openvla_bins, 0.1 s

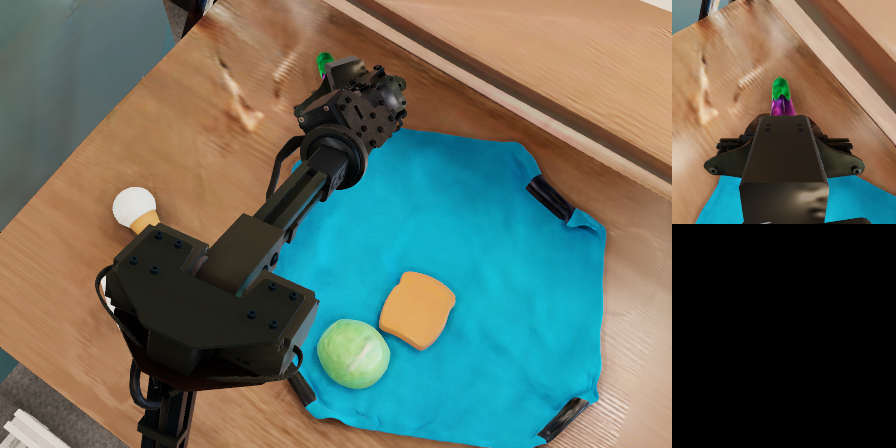R 6 -123 827, -12 -24 96, 96 -29 5, 29. Camera 754, 0 -39 -92

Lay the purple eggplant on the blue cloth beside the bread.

126 131 126 127 128 128 74
